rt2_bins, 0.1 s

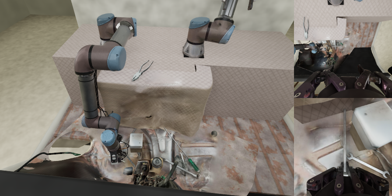R 583 -162 19, -17 5 -98, 32 95 0, 12. L 379 358 893, 46 2 -89, 1 100 3, 88. Camera 1117 82 1113, -71 -7 -70, -10 100 0

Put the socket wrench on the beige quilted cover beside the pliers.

0 137 123 135 126 124 130 255 128 128 128 128 128 128 0
